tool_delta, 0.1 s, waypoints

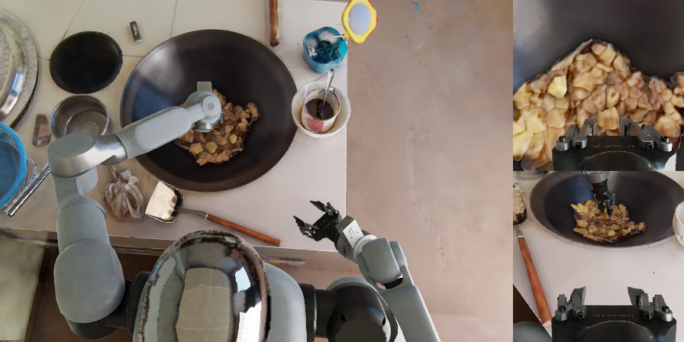R 143 1116 254, -47 69 55, 75 -2 66, 61. L -135 1293 603, -1 94 34, 100 0 2, 35. Camera 1211, 1 95 31, 100 -1 0

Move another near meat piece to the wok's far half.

R509471508509498491491 L547481517501501499494
